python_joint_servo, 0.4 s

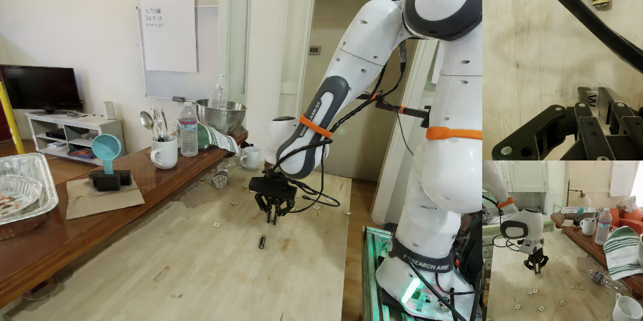R joints -2 3 -8 -158 2 161 77, 386 -70 15, 0 1 -100, 100 0 0, 17. Camera 224 637 525, 34 -86 -39, -92 -39 4
arm.servo_j([-0.037, 0.050, -0.147, -2.749, 0.035, 2.809, 1.337])
arm.gripper.move(0.017)

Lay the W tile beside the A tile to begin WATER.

arm.servo_j([-0.033, 0.044, -0.151, -2.749, 0.006, 2.800, 1.363])
arm.gripper.move(0.038)
